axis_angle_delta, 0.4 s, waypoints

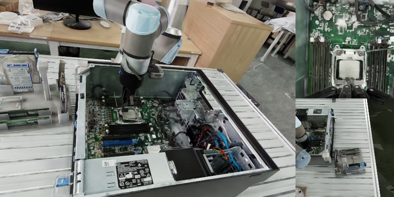R 337 -79 61, 0 0 -100, 100 -1 0, 0. Camera 763 -214 491, -70 34 -63, 25 94 23

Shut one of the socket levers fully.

position: -1.8 -6.0 3.9; rotation: 0.01 1.00 0.00 15.7
